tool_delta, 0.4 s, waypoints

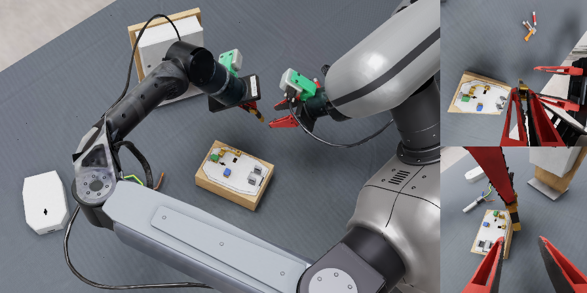R 117 968 615, -78 61 13, 28 15 95, 42. L 62 936 618, 50 84 19, 86 -51 -3, 10. Camera 1132, 0 87 49, 100 0 0

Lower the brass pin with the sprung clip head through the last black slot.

R449593524471460523501 L500500500500500500490
